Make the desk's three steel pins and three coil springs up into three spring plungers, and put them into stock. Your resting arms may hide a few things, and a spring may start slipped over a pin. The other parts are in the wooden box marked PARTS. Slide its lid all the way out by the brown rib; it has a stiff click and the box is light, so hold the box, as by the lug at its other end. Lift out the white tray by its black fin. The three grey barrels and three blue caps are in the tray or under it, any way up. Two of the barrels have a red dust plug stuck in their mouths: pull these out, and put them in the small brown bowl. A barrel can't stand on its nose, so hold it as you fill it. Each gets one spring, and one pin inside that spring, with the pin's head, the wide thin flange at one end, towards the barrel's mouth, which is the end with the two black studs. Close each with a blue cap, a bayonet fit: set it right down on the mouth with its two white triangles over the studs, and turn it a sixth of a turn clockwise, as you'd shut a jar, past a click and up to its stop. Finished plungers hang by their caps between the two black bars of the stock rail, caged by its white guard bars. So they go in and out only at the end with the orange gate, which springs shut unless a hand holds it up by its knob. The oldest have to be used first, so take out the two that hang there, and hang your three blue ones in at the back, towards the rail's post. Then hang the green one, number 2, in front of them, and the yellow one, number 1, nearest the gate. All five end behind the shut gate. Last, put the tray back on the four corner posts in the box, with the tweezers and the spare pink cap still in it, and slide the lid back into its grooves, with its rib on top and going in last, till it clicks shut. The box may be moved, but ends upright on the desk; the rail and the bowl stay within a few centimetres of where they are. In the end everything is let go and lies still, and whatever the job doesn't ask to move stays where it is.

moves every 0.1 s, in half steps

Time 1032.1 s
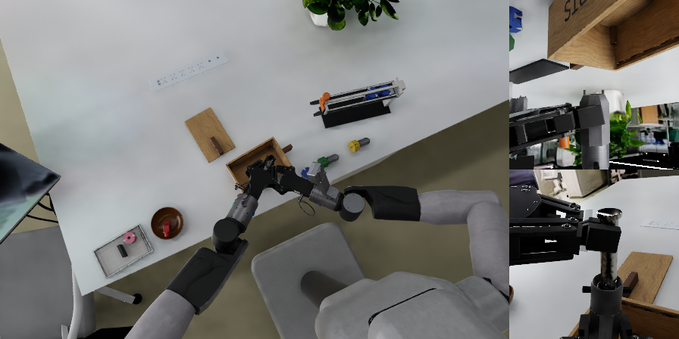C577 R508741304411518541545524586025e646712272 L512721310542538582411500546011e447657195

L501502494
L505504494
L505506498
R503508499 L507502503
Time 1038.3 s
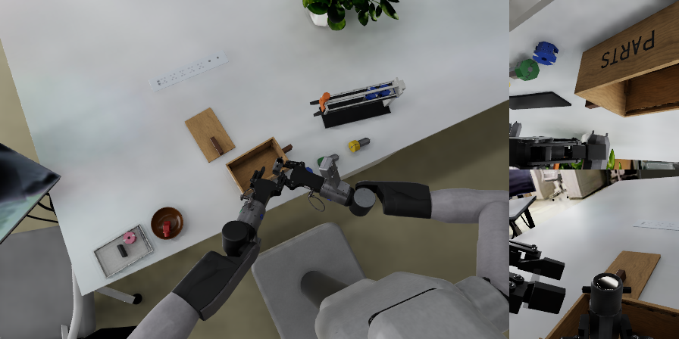C577 R518740308410517541544524586025e654707272 L514729303534558575406519528049e447656196

R565500531 L518518508480486495500e506508536
R565500531 L518518508480486495500e507510538
R568500530 L520520509480486495500
R566500529e541472481 L520518509481486498500
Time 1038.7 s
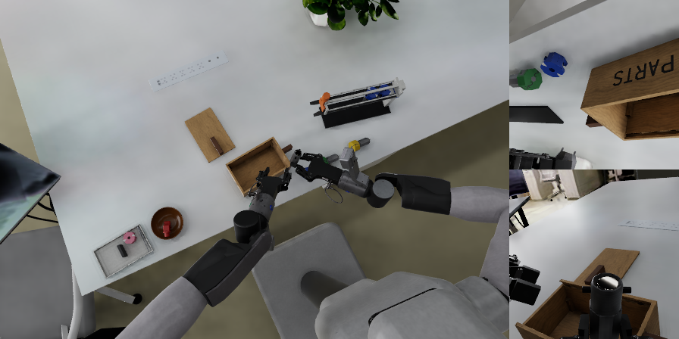C577 R531740314410517541544524586025e663699270 L517733304528567569404526513049e449656204

R564500529e539472480 L521518507481484498500
R566502529 L521518507482484496500
R565502531 L520518509484484497500
R566502534 L517518510483482499500
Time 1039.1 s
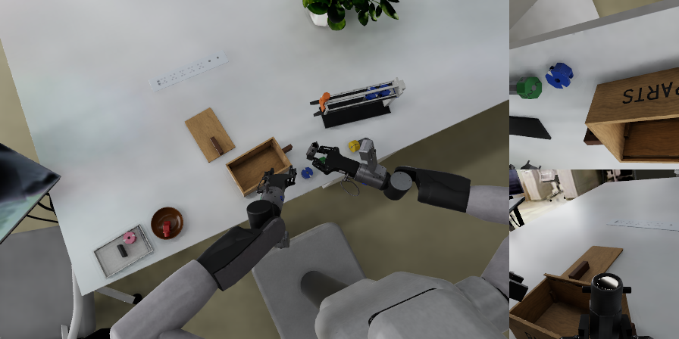C577 R543740319410517541544525586025e670693267 L521737305521576562404528497049e452657213

R569502533 L521518507483482499500
R567504532 L520518509483484499500
R567504532 L520518509483482499500
R567502532 L519518511485480500500
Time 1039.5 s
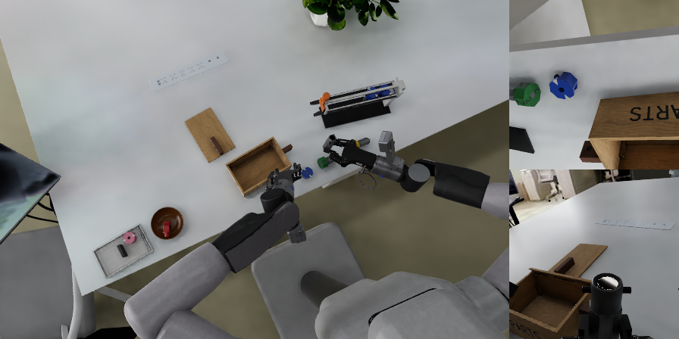C577 R557740325410517541544525586025e675686266 L525740307513583554406528480049e457658223

R567502532 L521518507485482500500
R539502520 L523524508482476501500
R514502508 L526526511479470502500
L532528512479470502500
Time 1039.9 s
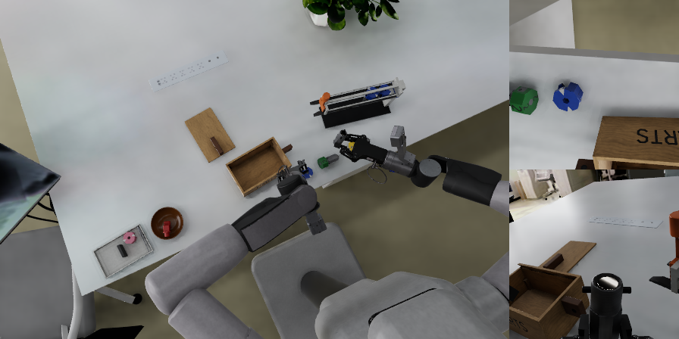C577 R563740328411518541545524586025e677682265 L528745308504589545411524462049e464660232

L532528512479470502500
L532528512480470504500
L531528514482468505500
L521516507490482502500
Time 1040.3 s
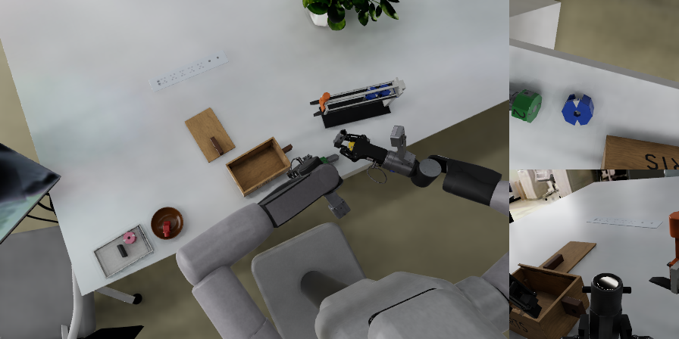C577 R563740328411518541545524586025e677682265 L535751311493595531422514439049e478664243

L517516506490484502500e544484529
L514518504489478506500e555480533
L512512512491482509500
L506508505494490504500
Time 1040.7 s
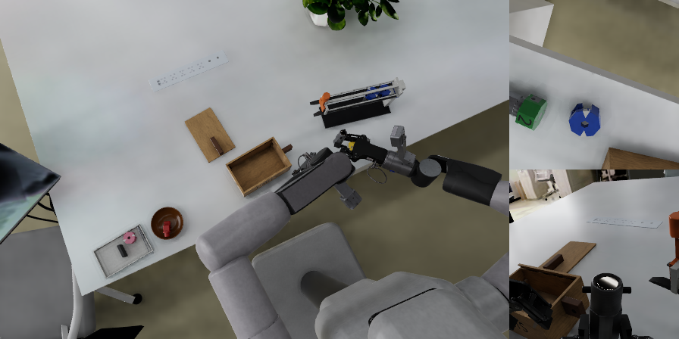C577 R563740328411518541545524586025e677682265 L538754312486596524430508429049e487662249

L505508502497490503500
L506510501494488504500e535486516
L513512501494488504500e541484516
L504506511497488507500
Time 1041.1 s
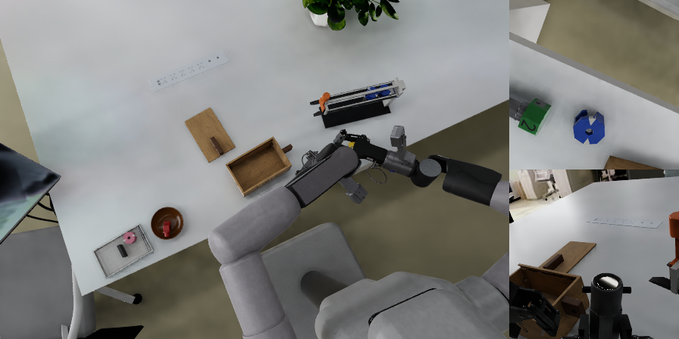C577 R563740328411518541545524586025e677682265 L540756313482597519437504423049e493661251

L506508505496488505500
L505510502497490503500
L503506499497496503500
L499502497e510490502
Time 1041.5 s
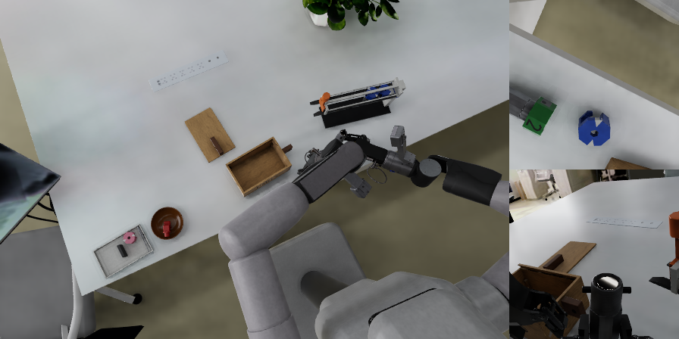C577 R563740328411518541545524586025e677682265 L541757313480597516441501419049e497662253

L499502497e505488502
L495498502
hold
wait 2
L506524496
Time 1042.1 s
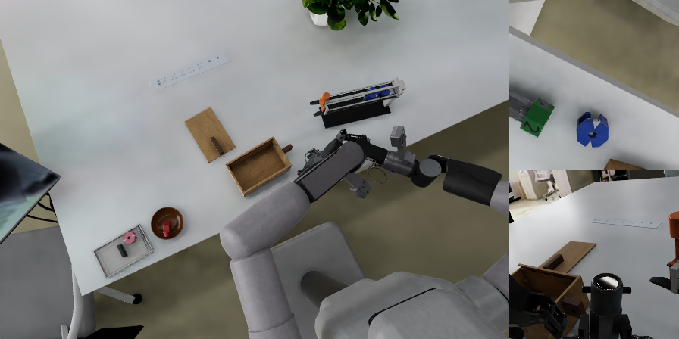C577 R563740328411518541545524586025e677682265 L541757313479597516441500419049e498661253

L515550491
L519564487
L516558489
L510548491
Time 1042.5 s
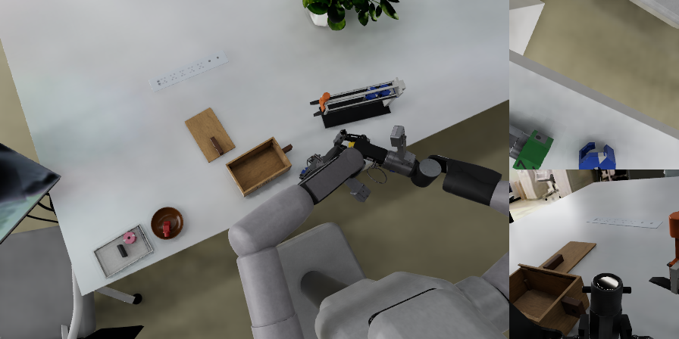C577 R563740328411518541545524586025e677682265 L544768312479597516441501420049e502668254

L508540493498502499500
L504524495
L502520496
L503520499
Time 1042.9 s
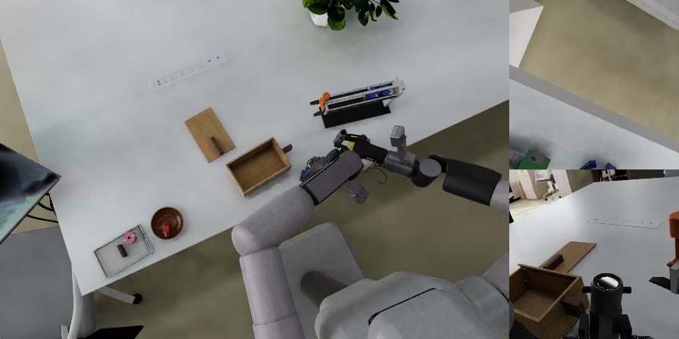C577 R563740328411518541545524586025e677682265 L545773311480597516440500420049e503671254

L503522497
L504516495
L502516495
L501516498
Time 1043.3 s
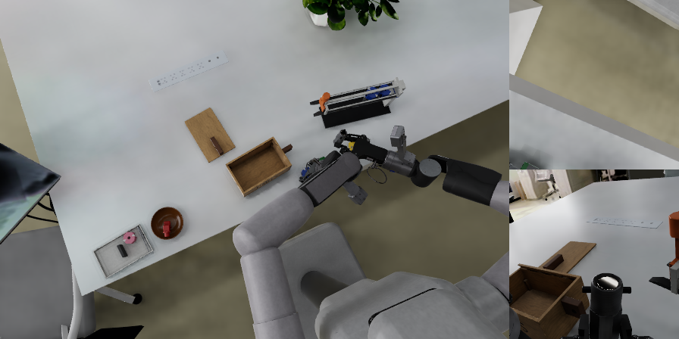C577 R563740328411518541545524586025e677682265 L545776311480597516440500420049e504675253

L501516498
L502514496
L502508496500500500475
L502504496500500500475
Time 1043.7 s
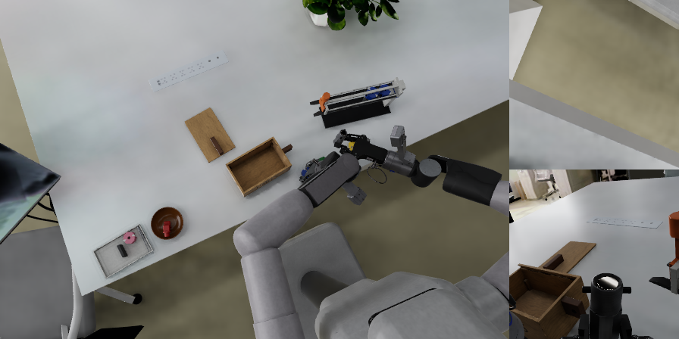C577 R563740328411518541545524586025e677682265 L545778311480597516440501420039e504677253

L502502496500500500484
L501502498500498500488
L501502498500498500488
L501502498498500499488
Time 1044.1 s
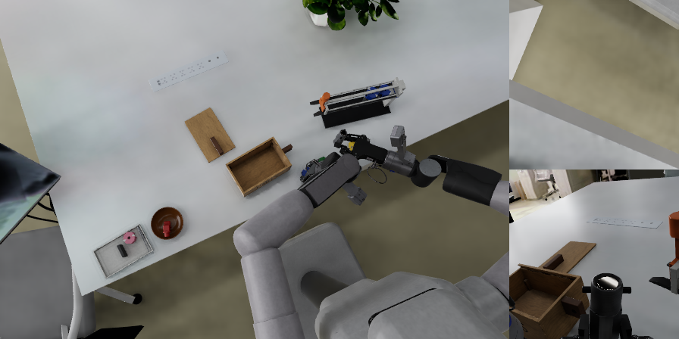C577 R563740328411518541545524586025e677682265 L545778311480597516440501420037e504677253

hold
hold
hold
hold
R479502493502494496490 L501478498
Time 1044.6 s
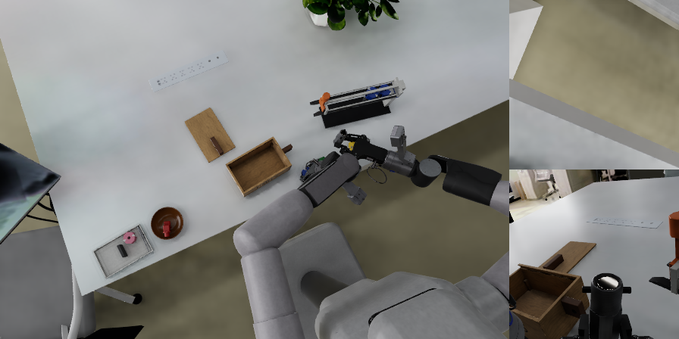C577 R563741328410518541544524587025e676683265 L545778311480597515440500420037e503676253

R459504484503486493490 L501456498
R442500478508480493490 L489444486
R435498478508478493490 L477444468
R448498483505484494490 L479456469
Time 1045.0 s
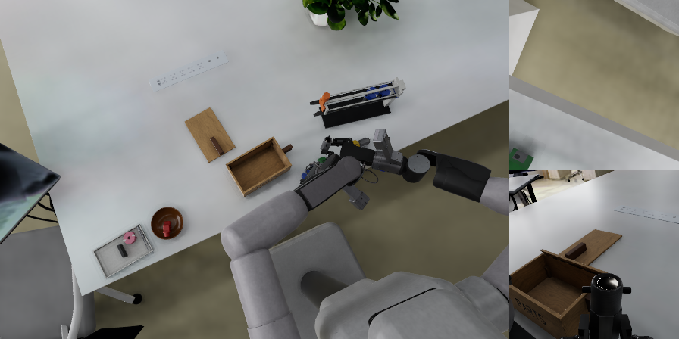C577 R552742323407523529533518593025e673687268 L543769306480597515440500420037e496670252

R454498486506484496490 L475472463502502501490
R450502480506480496490 L466484448
R445504480506480496490 L462488439502504501490e451458482
R445502482507482499490 L459476449502506501490e452444481
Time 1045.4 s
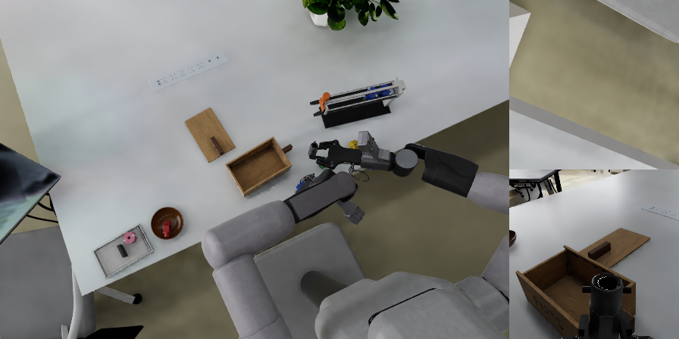C577 R542742319405524517520512597025e668692271 L538765295481597515438500421037e487664248

R445502480507482499490 L451460458501510503490
R446504478507480499490 L450456465502510501490
R445502480506480501490 L454450471502510501490
R445502482506480501490e457536514 L454444480502512501490e463428466
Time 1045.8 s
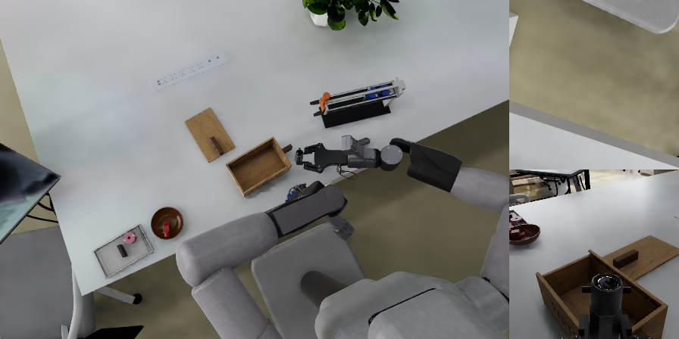C577 R533743315403524506508508599025e661696274 L530758288482597516434500425037e478656243

R445502480508480501490e455536513 L455440484504512502490e469422462
R445500482506482505490 L451436491505512502490
R445502482506482505490 L453438492502514501490
R443502481506482505490 L454436495502514501490
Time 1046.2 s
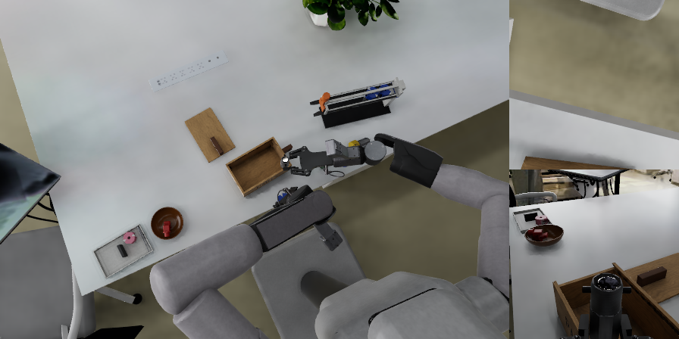C577 R522744310403522493493503600025e652703277 L521746284484597519426501433037e471643235

R444502479506482507490 L455434497504512502490e479436449
R444502479507482508490 L458434501504512502490e486434448
R445504480507482508490 L456432505505514504490
R466500489505490504490 L459432508504514502490
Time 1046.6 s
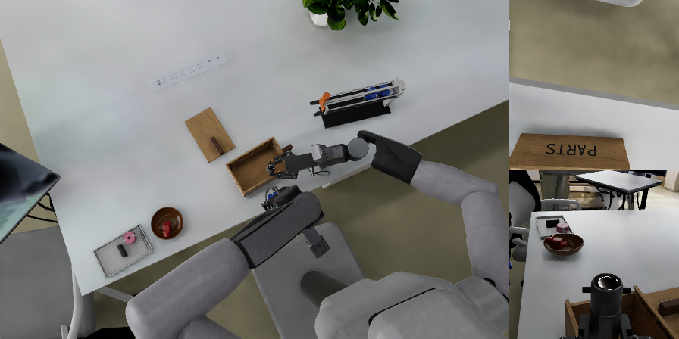C577 R510744306404518480479497598025e640707280 L512732283485597521419500442037e466631224

R487500499 L462432511504514502490
L464432517505512502490e494458454
L478438539505510502490e513460480
L489446559504508502490
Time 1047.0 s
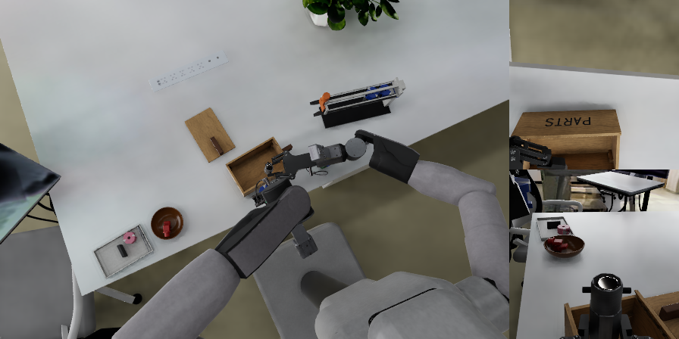C577 R510744306404517480479496598025e639707281 L507720288486596524413500450037e466625217

L498456558504508502490
L510472557
L516486553e539484535
L516496547e540484533
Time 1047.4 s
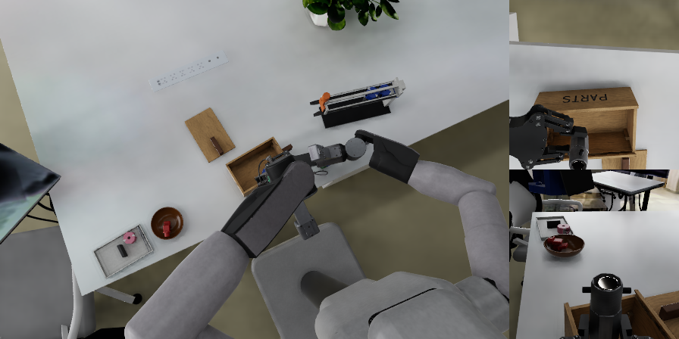C577 R510744306404518480479496598025e639707281 L509716299487596525412501452037e471623223

L509496539
L508496532
L506498516
L505506509500502500490
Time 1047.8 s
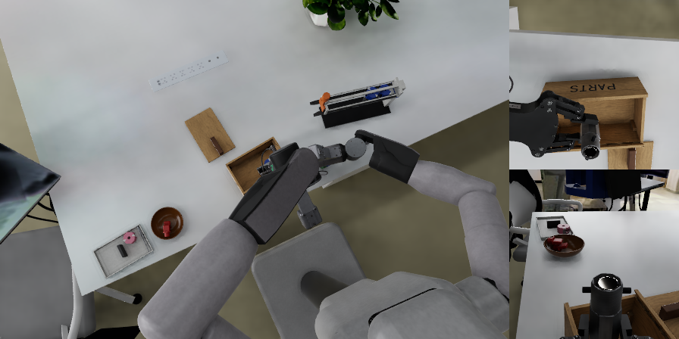C577 R510744306404518480479496598025e639707281 L511715304486596526412500452037e475622226

L504514506e512494508
L502516505e512494508
L498512505
L499510508
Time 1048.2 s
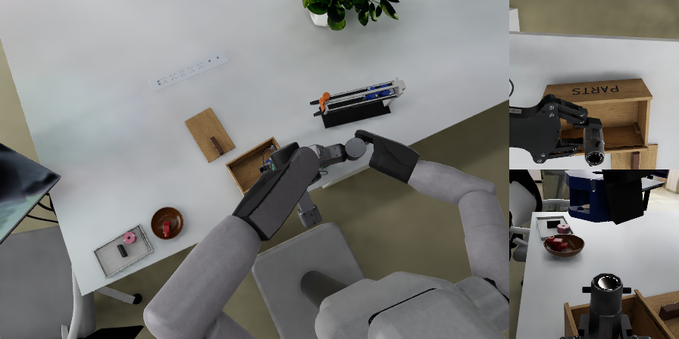C577 R510744306404518480479496598025e639707281 L511718305487596525412500453037e477622228

L499514506
L500512504
L498506504
hold
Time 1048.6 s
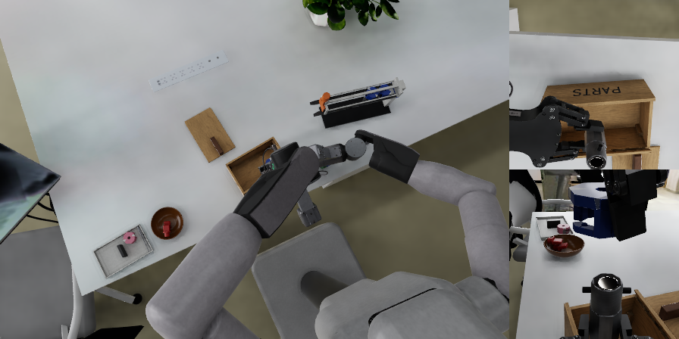C577 R510744306404518480479496598025e639707281 L511720306487596525412500453037e477623229

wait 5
L499508502
L499516502
L499524502
L498526504
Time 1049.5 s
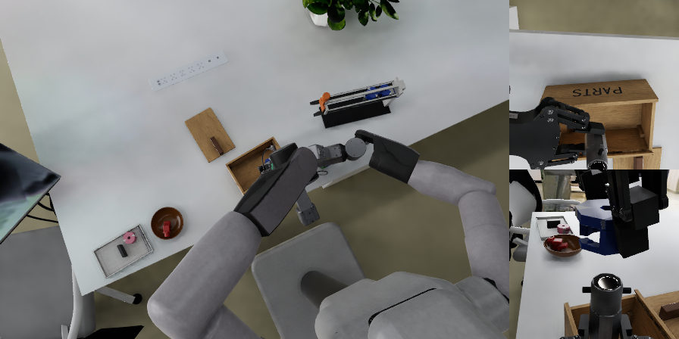C577 R510744306404518480479496598025e639707281 L511723306487596526412500453037e477624230

L497524501
L498514499
L500510500e490516502
L501512503e489518504
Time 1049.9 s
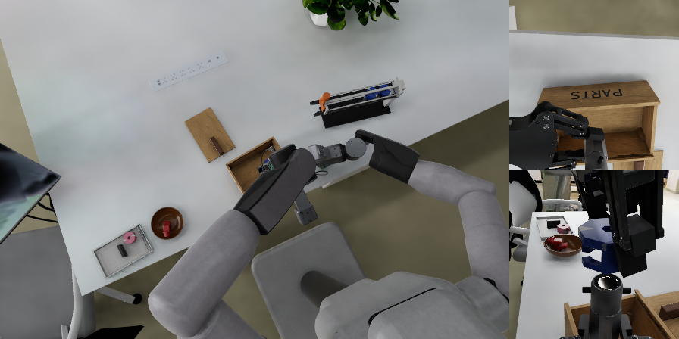C577 R510744306404518480479496598025e639707281 L511727307486596526412500453037e477627231

L500514500
L499514502
L499512502
L500508500
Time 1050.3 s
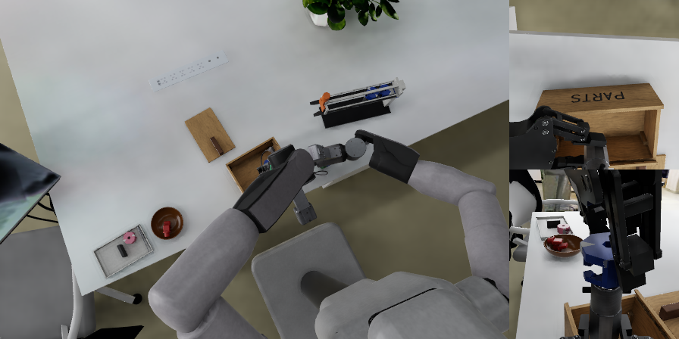C577 R510744306404518480479496598025e639707281 L511729307487596526412500453037e476629232

hold
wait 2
L500504500
L498508499
L498512499
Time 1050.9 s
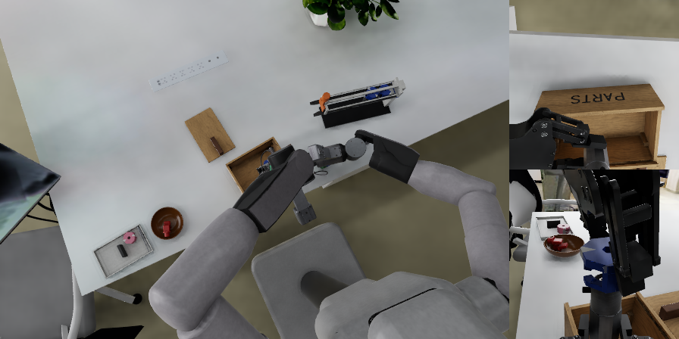C577 R510744306404518480479496598025e639707281 L510730307487596526412500453037e476629233

L500512500
L500514500
L500514500e492518503
L500514500e489520504
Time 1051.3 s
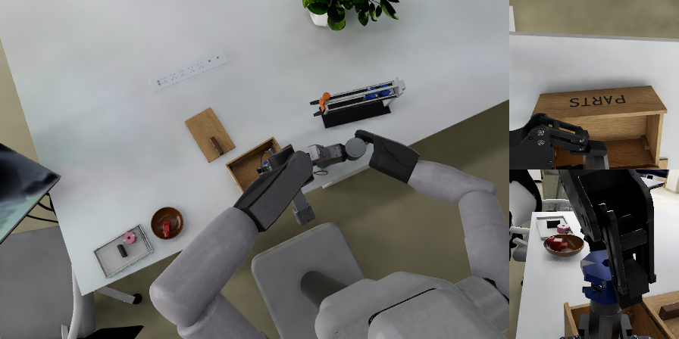C577 R510745306404518480479496598025e639707281 L510733307486596526411500453037e476631234

L501514498
L500510500
L500510500
L500512500
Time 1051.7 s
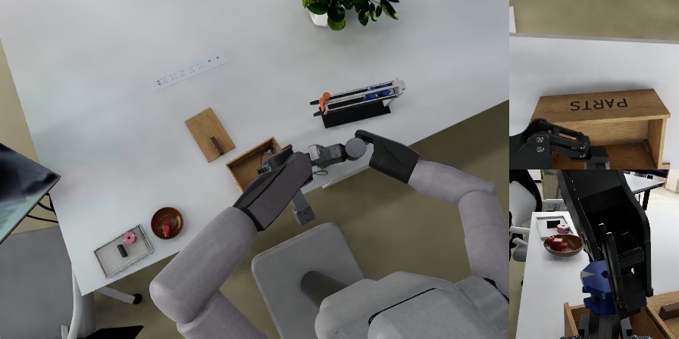C577 R510745306404518480479496598025e639707281 L511735307487596526412500453037e475633234

L500510500
L498512499
R499496497 L498516499
R499494497 L499514497
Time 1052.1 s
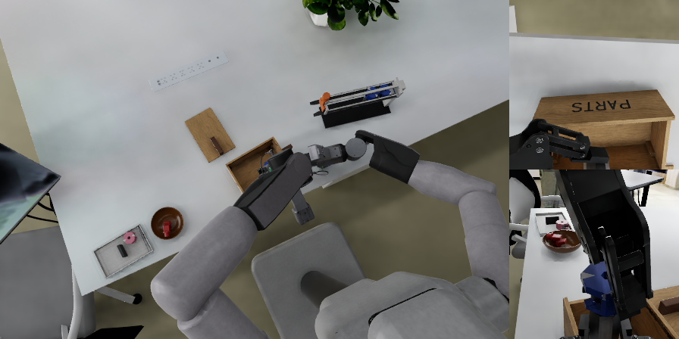C577 R510746306404519480480497598025e639707281 L511737308487596526412501453037e475634235

R497492497 L497510497
R495490496 L500500500
R495488496
R495488496
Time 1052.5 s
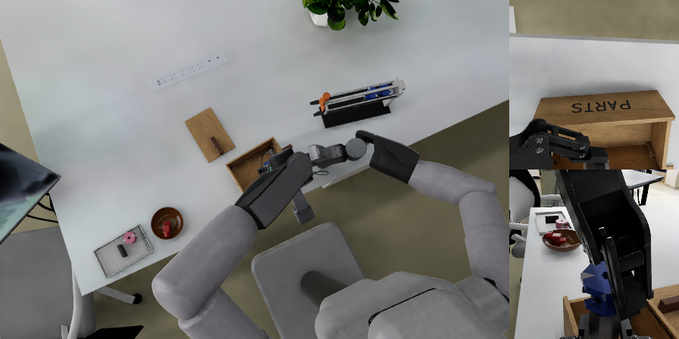C577 R510746306404519481480497598025e639707281 L511737308487596526412500453037e475634235

R495490496
R495490496
R495488496 L500504500500506500490
R495488496 L500506500500510500490
R495488496 L501506498500522500490
R494488493 L499506497500532500490
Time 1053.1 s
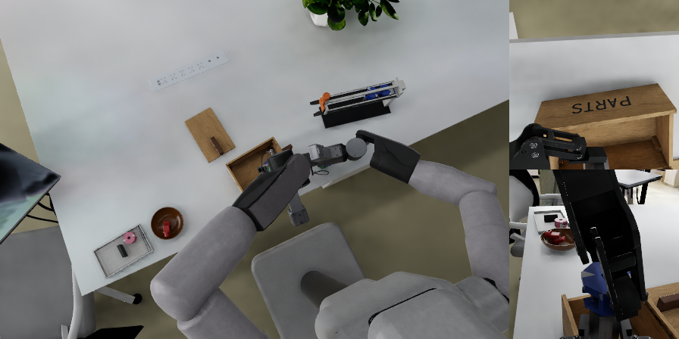C577 R511747307404520481480497598025e639707281 L511737308490595528406500465037e474635234

R494486493 L499504497500534500490
R494486493 L497504497499534502490e481512489
R493486492 L497504497499534502490e481516489
R493486492 L500504496498532499490
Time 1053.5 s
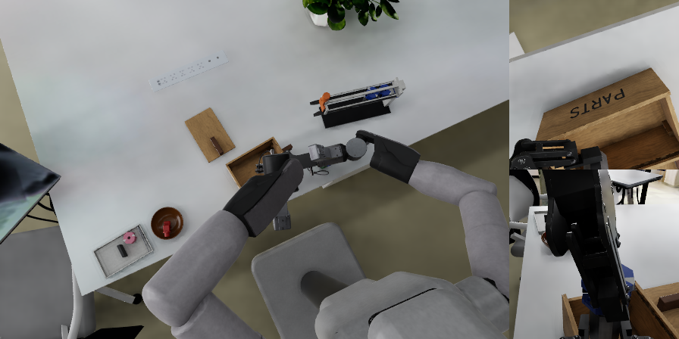C577 R511747306404520481480497598025e639707281 L512737308496595530401499488037e472636233

R494486493 L497504497499532502490
R494486493 L497504497499534502490
R494486495 L497504497499534502490
R494486495 L497504497499532502490
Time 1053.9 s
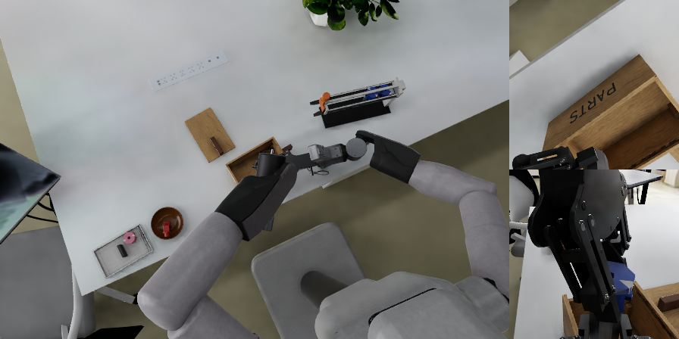C577 R511747306404520481480497598025e639707281 L512737308504595530402498518037e469637231

R494486495 L497504497499534502490
R494486495 L496504498499534502490
R494486495 L496504498497532501490
R494488495 L496504498499532502490e492514499
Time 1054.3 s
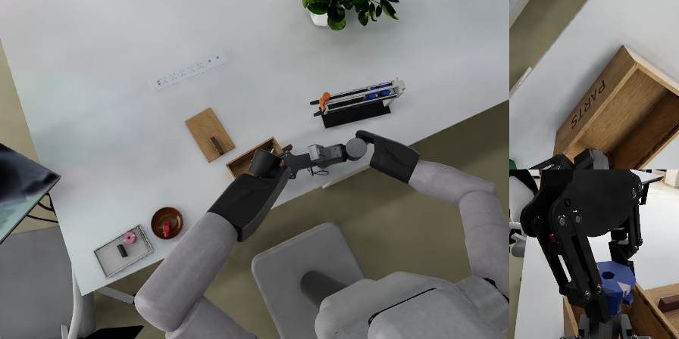C577 R510746306404520481480497598025e639707281 L512737308510595528410497543037e468638230

R495488496 L496504498499534502490e495510498
R495490496 L498506499500534500490
R495490496 L496506500500516500490
R495492496 L496506498
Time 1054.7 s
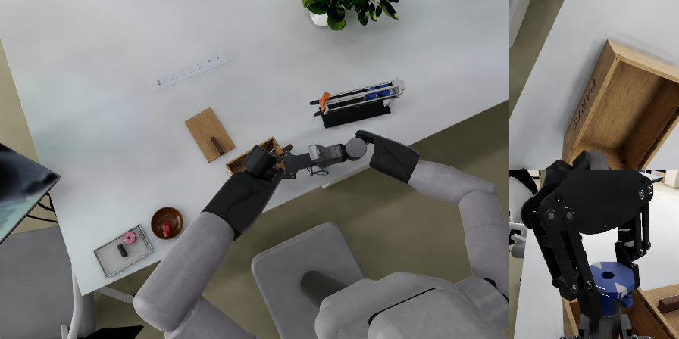C577 R510746306404519481480497598025e639707281 L512737308515595526419497559037e467639230

R495492496 L496506498
R495492496 L496506498
R497492497 L496506498
R497492497 L496506498
R495492496 L496506498
R495492496 L496506498
R497492497 L498506499499506502490
R497492497 L498506499501512503490
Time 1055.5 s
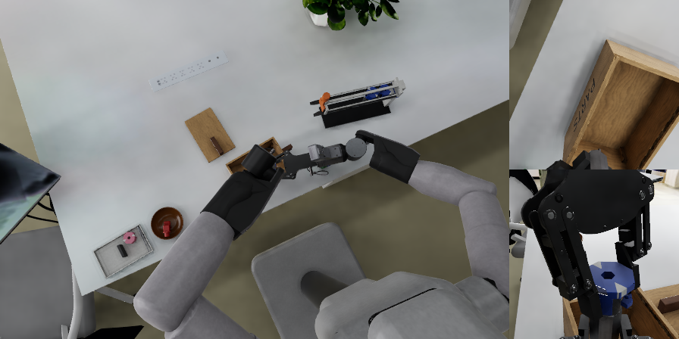C577 R510746306404519481480497598025e639707281 L512737308516595525421497561037e467639230

R495492496 L498506499501508503490
R495490496 L496504498
R495490496 L496504498
R495492496 L496504498
R495492496 L496506498
R495492496 L496506498
R497492497 L498504499
R497492497 L498504499
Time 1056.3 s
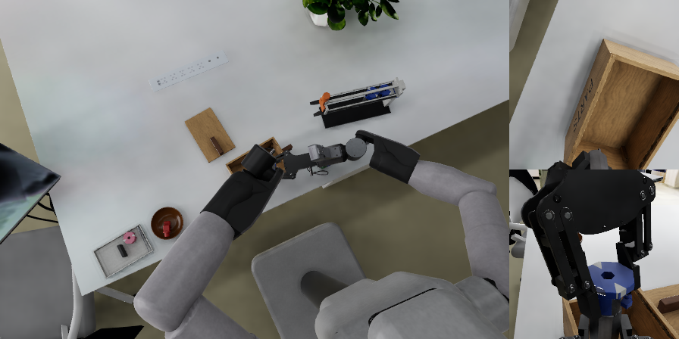C577 R510746306404519481480497598025e639707281 L512737308516595525422497562037e468639230

R495492496 L496506498499500502516
R495492496 L496506498499500502516
R498498499 L498504499500500500512
R506514505
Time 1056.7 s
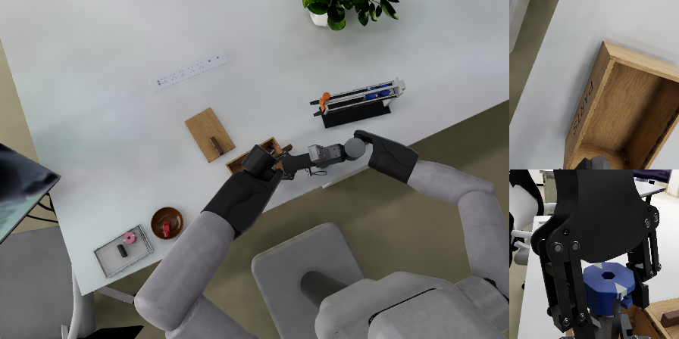C577 R509743305404516479478496597025e638707281 L512738308516596525422496563052e468639230

R506514505
R508516506
R508516506
R508516506
R508516506
R506516505
R505512504
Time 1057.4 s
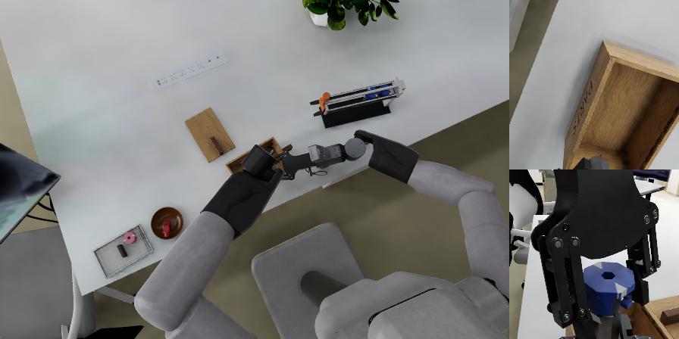C577 R509743305404517479478496598025e639707281 L512738308516596525422496563052e468639230

R503508503
R503508503
R503508503
R503508503
R504508502 L500470500
R502506501 L501442498
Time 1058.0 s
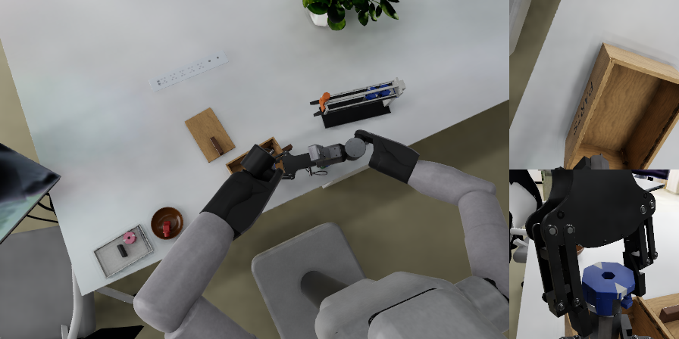C577 R509744305404517480479496598025e639707281 L512737307516596524422497563052e468638230

R502504501 L507442510501484494494
R502504501 L512462516499470487494
R510508507497506492490 L513482519498466486500
R516510514496512485490 L513494519498466486500e508494506
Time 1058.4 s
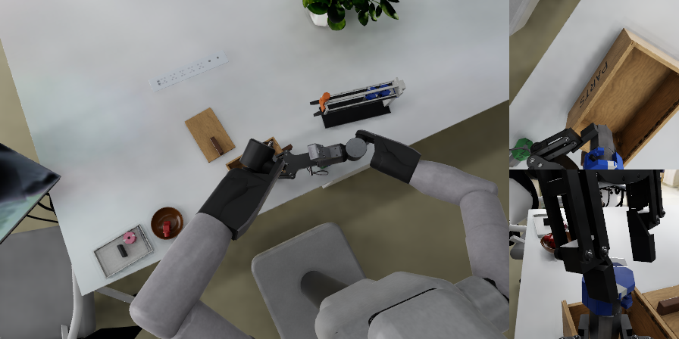C577 R510745307404521483482498598025e640706281 L514728310519594527411506544047e467636228

R526510520496518479490 L513500519498466486500e512492508
R531510525496524474490 L507498518497466488500
R534508526497526477490 L509498519497466488500
R532506525496528479490 L511500520498466486500
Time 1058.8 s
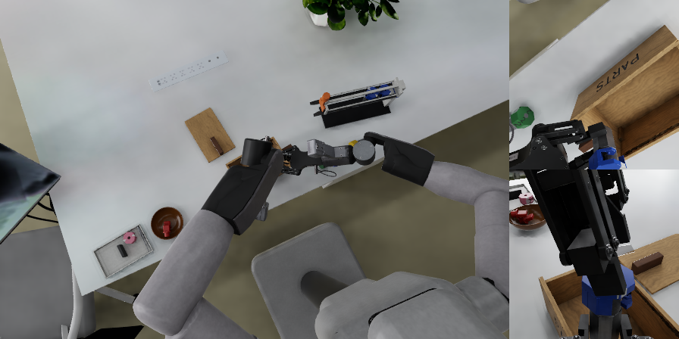C577 R516748313407538500501503600025e648702280 L517728314522593530403517520047e469636230

R532510525496530480490 L514500517496468485500
R531508525499530482490 L512500516494468484500
R533510524498532484490 L513500519494468484500
R533508524499534487490 L512502518496466485500
